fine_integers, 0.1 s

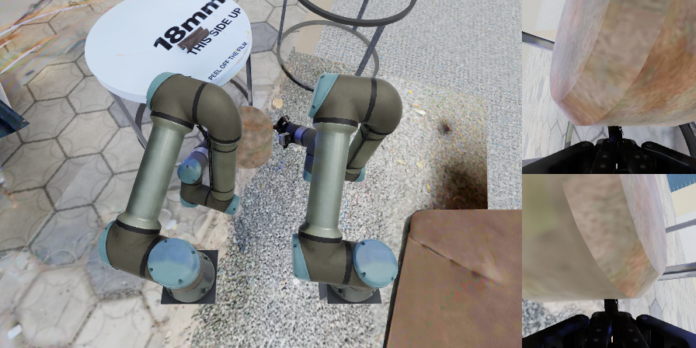R 637 -35 194, 65 54 -53, 56 13 82, 0. L 574 223 189, 82 -18 -54, -56 -13 -81, 0. Camera -151 47 1236, 47 -1 -88, 0 -100 2
63651,-3463,19403,13539,21262,13274,0,57369,22259,18914,-17215,16540,-11117,0

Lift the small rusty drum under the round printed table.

64040,-1232,19693,13329,21478,13464,27,57876,23124,19392,-17112,16553,-11293,31
